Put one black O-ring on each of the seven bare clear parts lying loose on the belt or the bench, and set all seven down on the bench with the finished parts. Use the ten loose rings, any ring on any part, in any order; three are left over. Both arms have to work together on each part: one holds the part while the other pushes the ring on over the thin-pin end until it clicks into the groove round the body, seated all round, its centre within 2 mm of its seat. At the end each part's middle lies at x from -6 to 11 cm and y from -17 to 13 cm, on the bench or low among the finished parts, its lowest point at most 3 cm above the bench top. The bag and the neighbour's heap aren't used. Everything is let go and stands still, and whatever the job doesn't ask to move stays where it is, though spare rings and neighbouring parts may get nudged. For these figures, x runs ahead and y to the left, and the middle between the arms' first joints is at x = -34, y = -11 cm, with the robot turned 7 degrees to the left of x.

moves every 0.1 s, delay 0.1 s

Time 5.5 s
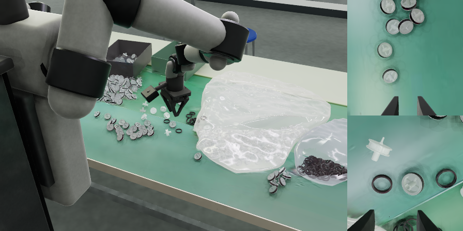C534 R501660484498600501451498587030e524565408 L429637499533593482449501414013e346550463

R508509496500501500500
R507510497500502500500
R508512495
R506509498
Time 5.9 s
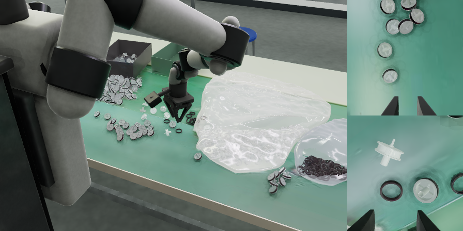C534 R502664483497600501452498588030e524567407 L429637499533593482449501414013e346550463

R505507500
R504507500
R501506500
R500505501
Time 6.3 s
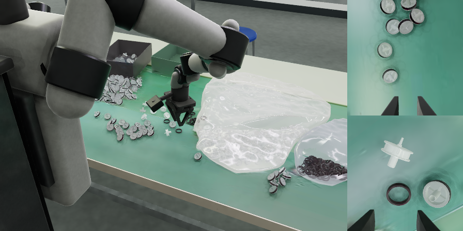C534 R503666482497600501453498588030e524569407 L429637499533593482449501414013e346550463

R501505501
R502505501
R501504500
R501502501
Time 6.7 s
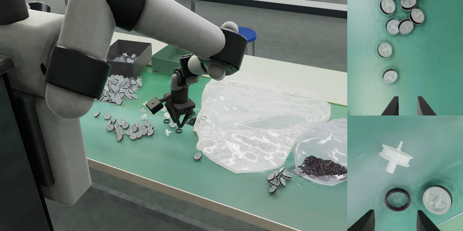C534 R503668482497600500453498588030e523570408 L429637499533593482449501414013e346550463

hold
R502500501
R502500501
R502500501
R502500500
hold
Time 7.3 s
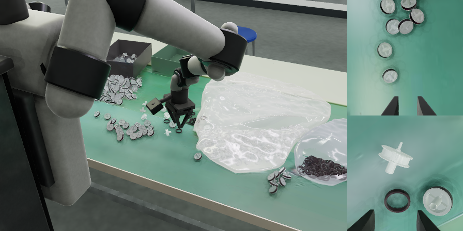C534 R503668482498600501452498588030e523570408 L429637499533593482449501414013e346551463

R502503500 L503501502501503501500
R501505501 L505503502503506502500
R501511500 L511506504505510504500
R498514501 L516507504505513504500
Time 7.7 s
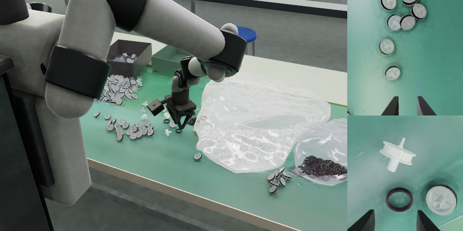C534 R504670482498600501453498588030e523571408 L430639501529594483444503417013e348553465

R497513501 L523510506506514504509
R497510500 L526511507506513504510
R498506501 L533513507506514504506
R499504501 L535514508505514504500
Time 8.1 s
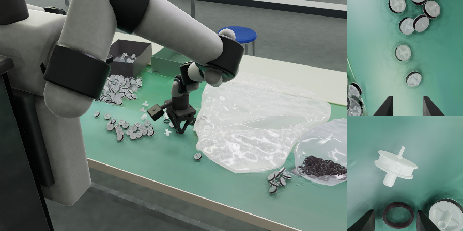C534 R504674482498600501453499588030e522574409 L439643504521597487430505428022e355559470

R499502501 L524509504503509502500
R499501500499500500485 L523508503503508502500
R499501500499500500485 L524511508505511504500
R497496502500500501491 L531513507506514504500
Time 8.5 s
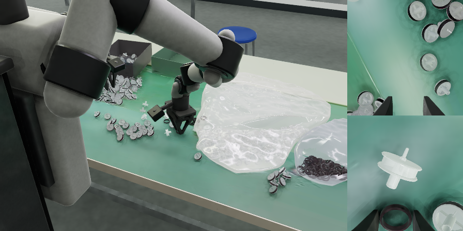C534 R504674482498600500452499588024e522574409 L446647507516598490423506437022e362565474

R499489501500500500492 L532511504506514504500
R498476500499503504492 L527511505506513505500
R498465501499506508492 L526510506506514505500
R503462501498508509490 L523507506506513504500
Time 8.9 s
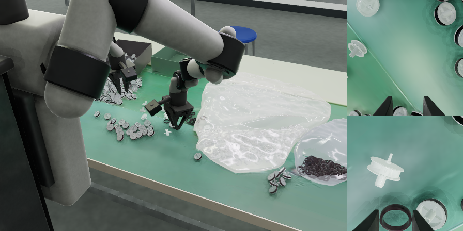C534 R501667484491600500456496590024e523571408 L458653510508600496411505454022e374571478

R501462501497509510490 L520506505505512503500
R497469501498507509490 L514505504504509503500
R496470502498507510490 L514506504505509503500
R494467501496509513490 L515507505506512504500
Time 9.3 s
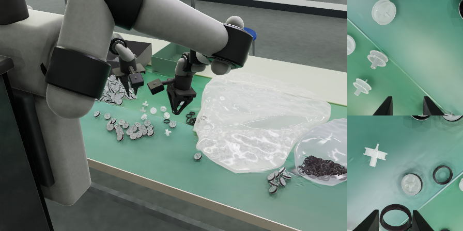C534 R500654485477597500467493594024e525566405 L464656512504600501406504466022e382574480

R497476501498506508490 L512504503504508503500
R497477502498506508490 L511503503504508503500
R493475501497509512490 L511506506506511504500
R494471502496511515490 L512509505507513505500
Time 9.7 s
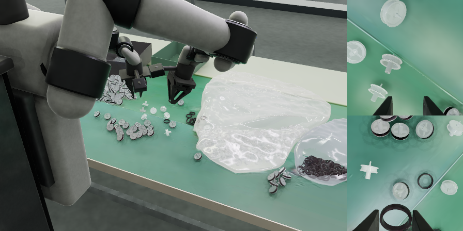C534 R497645486464593500476491597024e526563403 L467659513501600506403502477022e387575480

R497473501496511515490 L514508503507514504500
R497477500496511515490 L513507504507514504500
R497481499496511514490 L511506505507513504500
R498491497497507508490 L509503503504508502500
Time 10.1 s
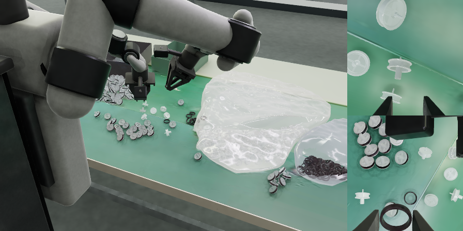C534 R495634488445583504493490599024e528562401 L470663515495599514400496494022e394577480

R498491498497506508490 L507502502504507501500
R497489500497507511490 L505504504505508501500
R499489499497507510490 L504505503504508502500
R500493497497506508490 L504503502502504501500
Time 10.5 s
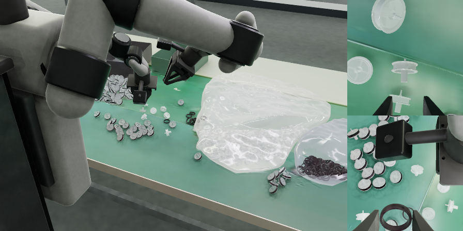C534 R493629489434574509505493600024e528562399 L471666516493598520400492505022e397577480

R500494497497506507490 L504502501
R499494499498505507490 L503502501
R499494499498504506490 L503502502
R500496499498504505490 L503502501
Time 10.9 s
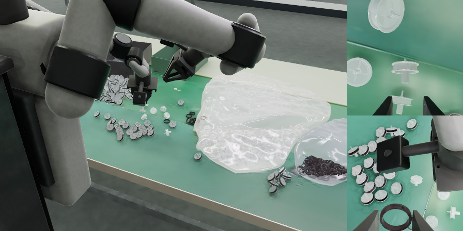C534 R492627489428568511511496599024e529563397 L471667517493598521400492505022e398577479

R501496499498505506490 L504502500
R500495499498505507490 L503501500
R500495499498505506490 L503501500
R500497499499503503490 L503500501
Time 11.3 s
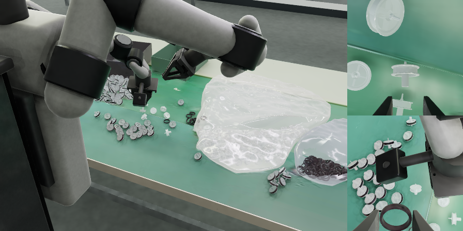C534 R492625489423563514517499599024e529563396 L471667516493598521400492506022e398578479

L503500501
L504500500
L504499500
L503499500
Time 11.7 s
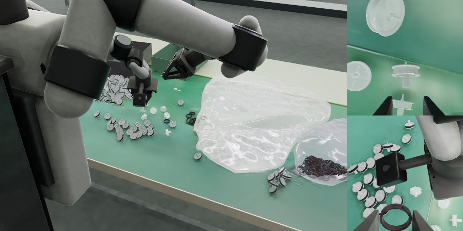C534 R492625489423562515518499598024e529563396 L472668516494598521400492506022e398578479

hold
hold
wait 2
L499502501
L499504501
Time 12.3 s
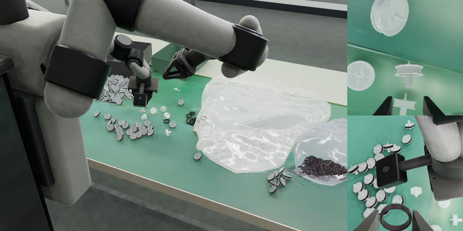C534 R492625489423562515518499598024e529563396 L472668517494598521400492506022e399578479

L498509502
L499512502
L499511501
L501507501
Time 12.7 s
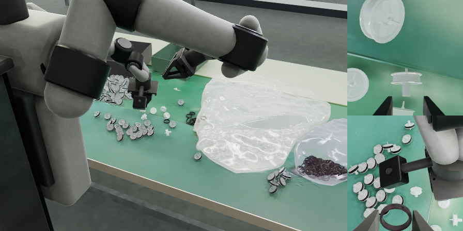C534 R492625489423562515518499598024e529563396 L471671517494597522401492507022e400580479

L501504501
L501502501
L501501500500500500478
L501500500500500500478
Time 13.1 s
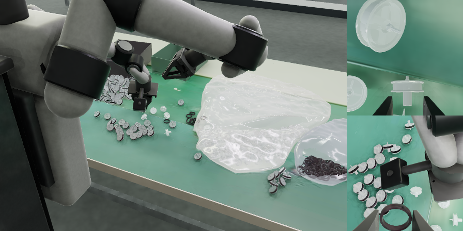C534 R492625489423562515518499598024e529563396 L471673518494597521401492507016e400581479

L500500500500500500490
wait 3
L499498501
L498495501
R496502502501502502490 L497490501497497497496
R493504504501503504490 L494486502494494496496
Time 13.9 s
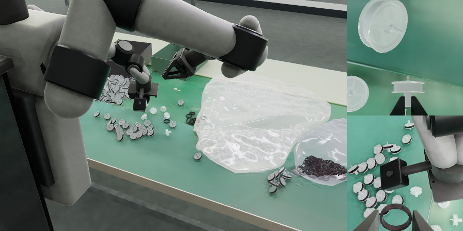C534 R492625489423562516519499598024e529564396 L472672517494598521400493507004e400580479

R484510507501504507490 L491480504490490494496
R476513510502505508490 L489477503488488492496
R469514512503505509490 L485476503488487492496
R468514512503505509490 L481477503488488493496
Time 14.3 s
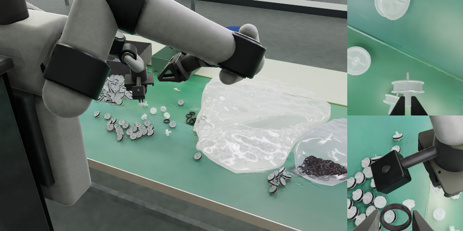C534 R487628492420555524527498596024e529568396 L469665518503600506400504493004e393578480

R468514510503505509490 L481479503488488494496
R468513509503505509490 L482480502488488493496
R472510510503505509490 L485482500488488493496
R475509511503504509490 L486484499488487493496
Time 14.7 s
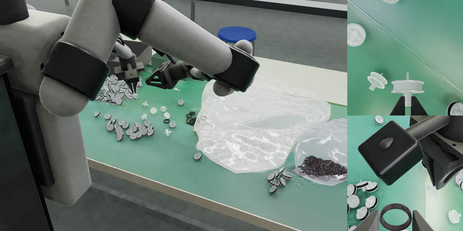C534 R477634497417545533536498593024e527576398 L463657519515598491404512475004e385575480

R478508512503504509490 L488488496487487493496
R482508512503505509490 L490491494487487493496
R485505513503504507490 L493493494487487493496
R487504513502502504490 L496493493487488492496
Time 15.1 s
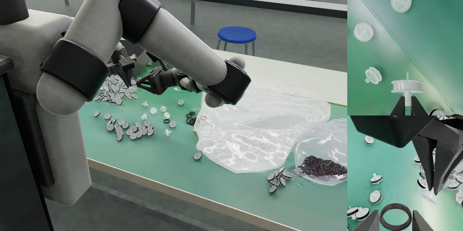C534 R470638501415534540542500591024e524584401 L460652518528593478411516457004e378574480

R489502514 L499493493487487492496
R490500514 L500495493487487492496
R492501511 L501495493487487492496
R494502507 L501495493487487492496
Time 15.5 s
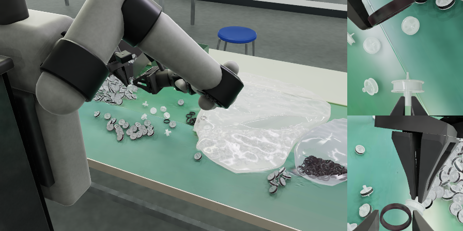C534 R466638506414530542544500590024e522587404 L460649515545583466423516438004e372575478

R497502504 L501495494487487492496
R497501501 L501495494487487492496
R497501500 L499496495487487492496
R497501500 L498496497489489493496
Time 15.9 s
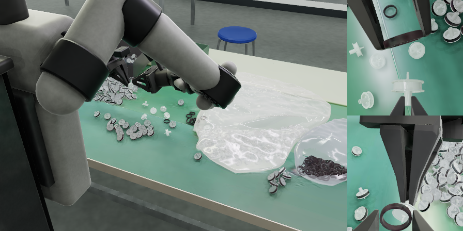C534 R466638507415530542544500590024e521588405 L461647513558572462435512425004e369577477

R498501500 L497497499492492495496
R497501500 L498496499491491495496
L499494499489489493496
L498497499492492495496
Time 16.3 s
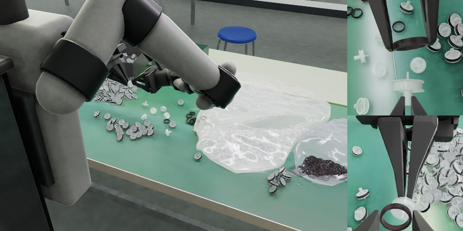C534 R466638507415531542544499590024e521588405 L460645513569561462446507416004e366579475

L497499499493493497496
L500496499492493495496
L500497500495495497496
L499500499498498499496
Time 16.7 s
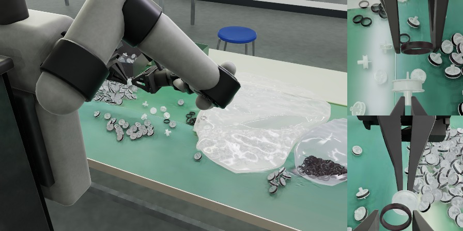C534 R466639507415531542544499590024e521588405 L460644513576554463455502411004e363580474

hold
L501499498
hold
hold
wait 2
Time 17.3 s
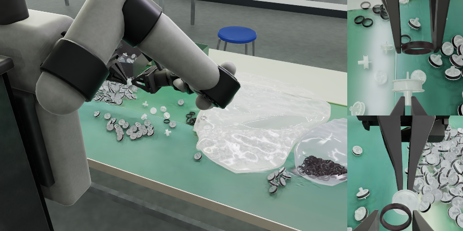C534 R465639507414531542544499590024e521588405 L460644513577553463456502410004e363580474

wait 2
R500501501500500501490
R500502501501501502490
R499503502
R499503502502501502490
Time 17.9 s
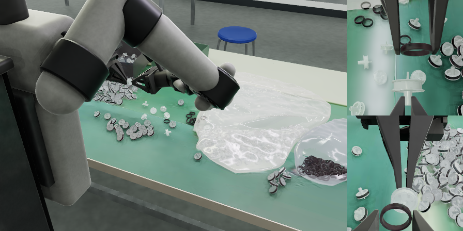C534 R465640507414530542544500590024e520589405 L460644513577553463456501410004e363580473

R500502504502501503490
R499503504502501503490
R498503502501501503490
R498501502502501502490
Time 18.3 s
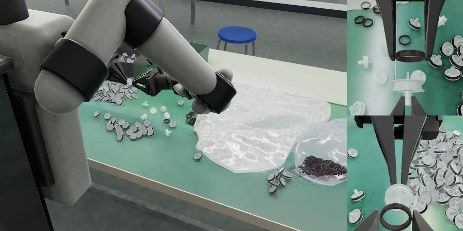C534 R465641509414526544545500589024e519592406 L460644513577553463456501410004e363580473

R499500502
R499500502
R497500502
R496500503
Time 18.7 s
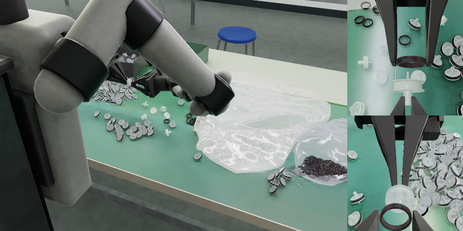C534 R465642509414525544545499589024e518593406 L460644513577553463456501410004e363580473

R496501503
R495500504
R494500504
R495500503
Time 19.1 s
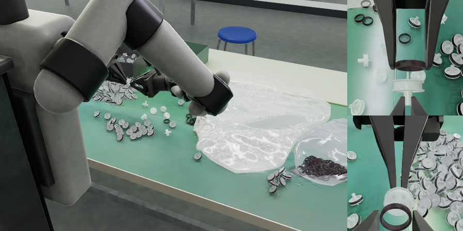C534 R463642510414524545546498589024e518594407 L459644513576553464456501410004e363580473

R497500501
hold
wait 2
R496501502
R493502503
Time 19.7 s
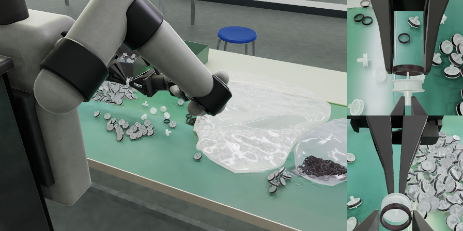C534 R463642510414524545546498589024e517594407 L459644513577553463456501410004e363580473

R489502503
R487502502
R489502500
R489502499
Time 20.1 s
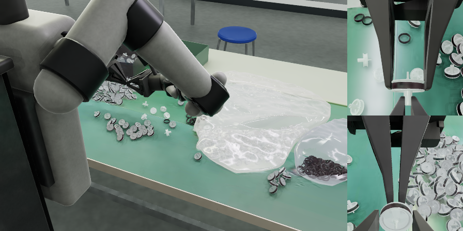C534 R460642512415524546547498588024e516595408 L459644513577553464456501410004e362580473

R487503499
R487502499
R490501498 L502499498
R493500498 L503498498
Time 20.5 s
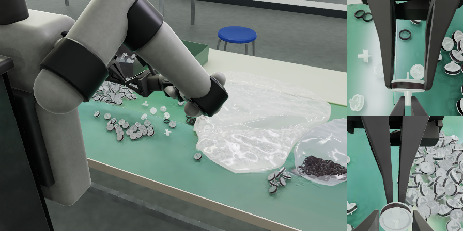C534 R459643512415525547548498588024e516595409 L458645513576554464457501410004e362580473

R495500498 L503498498
R498499499 L503498498
R499498499 L503498498
R501498500 L503498498
R501498500 L502499498
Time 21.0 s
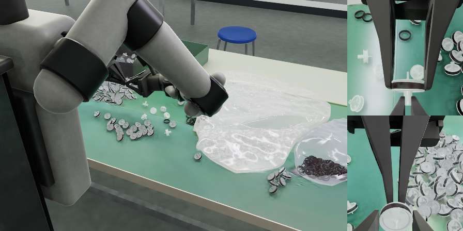C534 R460643512415525546547498588024e516595409 L458645513576553464457501410004e362580473

L501499498
L501499499
L501499499
L501499499
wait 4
R500499500500500501521
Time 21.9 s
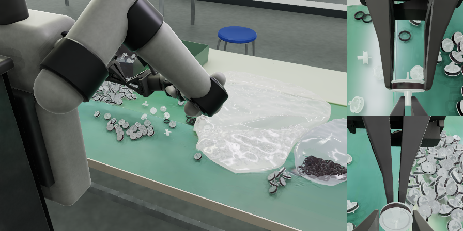C534 R460643512414525545546498589024e516595409 L458645513576553464457501410004e363580473

R500499500500500501521
R500499500500500501516
L494504504
L495504504
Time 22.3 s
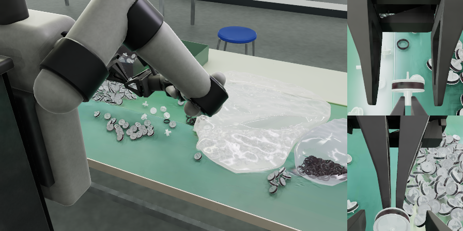C534 R460643512414525545546498589044e516595409 L460643512577552462455502411004e363580473

L496502503
L497502502
R502499499 L496502502
R505499498 L495502503
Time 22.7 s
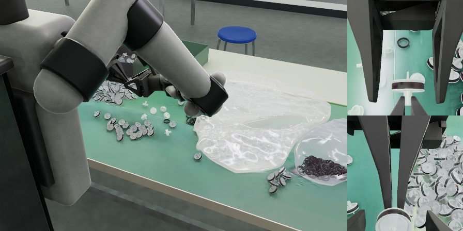C534 R460643512414524545546498589044e516595408 L460644512577552463455502410004e363580473

R511498496497503498500 L491504504501500504496
R517499493494508496500 L489505504503500506496
R527504494490513494489 L486510503505500510496
R532508496489515494489 L485515502506500512496
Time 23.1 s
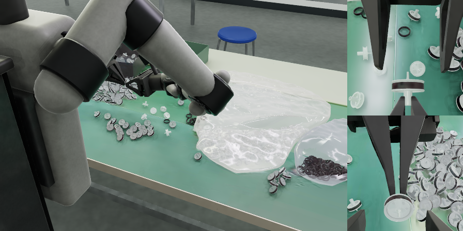C534 R463642510417528549552503586042e519593406 L456646514574557465456501410004e362579473

R534513497488516493493 L489515500506501512496
R531515498488516493500 L489515500506501513496
R528515500488516493500 L490515500507500513496
R525515501488516493500 L492514500507500512496
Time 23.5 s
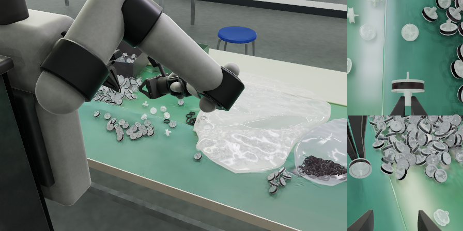C534 R475648509434544560571513569032e523587402 L451654513561573470456500410004e362575474

R522514501488516493500 L493513500507501512496
R520514501489516493500 L494512500507501512496
R518514502489516493500 L496511500507501511496
R515514503488515494500 L499510499507501511496
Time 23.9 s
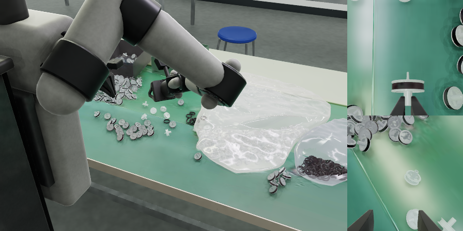C534 R484655509453560565586516548032e523586403 L446660514547585476456500410004e363573474

R510511505489515494500 L499510499507501511496
R510510506489515494500 L500509499507501511496
R511510505489515494500 L500508500507501511496
R510509506489515493500 L500508500507501512496
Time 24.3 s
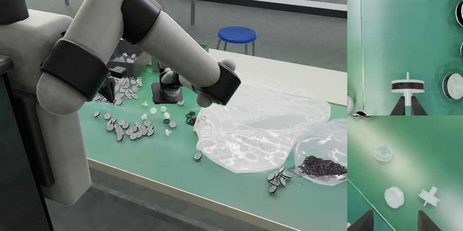C534 R487660510469572562594517529032e521587407 L444664513534592483456500410004e366572475

R507509506489515493500 L502507501507502511496
R504508506489515494500 L503506501507502511496
R502504504493509497500 L504503501504501506496
R500505502494507497500 L503503500504501506496
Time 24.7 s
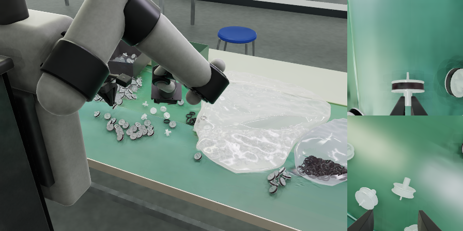C534 R489664513488583555599511505032e515586416 L445667513519598490455500411004e371572477

R502507501493508497500 L500504501505501508496
R506500507495509494500 L501504501504501508496
R508485518501505494500 L503503501504501506496
R504490515502501497500 L500503502504500507496
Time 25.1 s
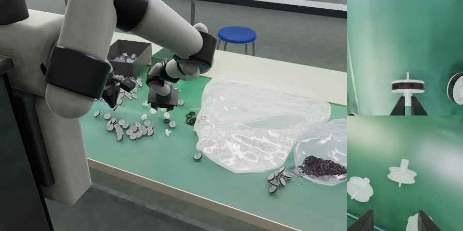C534 R490667512495587548599509494032e510575425 L445669513510599496455501411004e375573478

R501500506 L500503501504500508496
R502503502 L501501501503501506496
R500503500e494493506 L502500501502501503496
R499503500e493492507 L499501502
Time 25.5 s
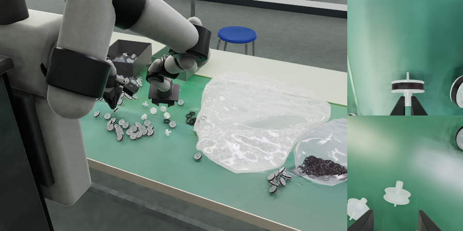C534 R490668513495587548599508494032e508573428 L445670513503600500454501411004e378573478

R500499503 L498502501
R500495506
R501497503
R501497501
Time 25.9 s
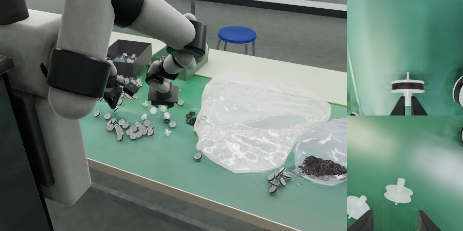C534 R490669513496588548600508495032e506572429 L445670513503600500455501411004e378573479

R501497501
R502498501
hold
hold
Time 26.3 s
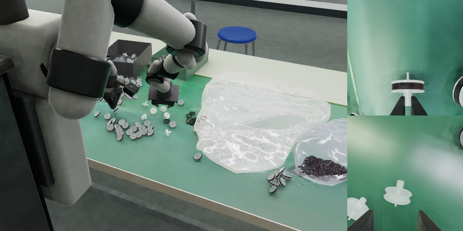C534 R490669514496587548600508495032e506572429 L444670513502600500454501411004e379573479

hold
R500502502 L500500500500500501514
R500505504 L500500500500500501511
R499510507 L501498500500500500509
R496516507 L500495501
R494515505e484505510 L501491501501502497500
